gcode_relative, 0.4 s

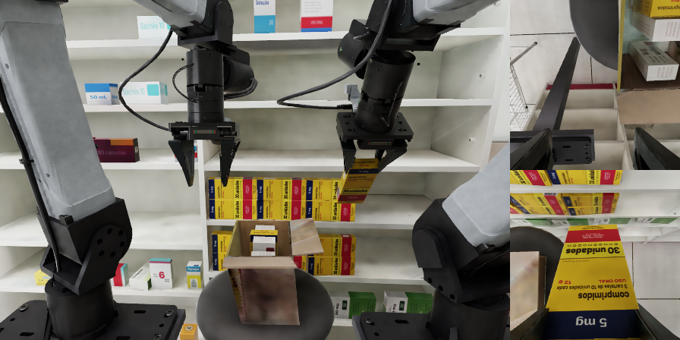R 235 -160 251, 48 0 -88, 1 -100 0, 49. L 181 101 242, -10 0 -100, -2 -100 0, 54. Camera -278 -8 368, 97 6 -24, 6 -100 -1

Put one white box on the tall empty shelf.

T1 G91 G1 X13.6 Y-88.1 Z-44.0 A0.3 B-18.6 C-1.8 S46.8
T2 G91 G1 X-5.3 Y-68.7 Z-54.4 A-0.1 B3.1 C-3.3 S55.1
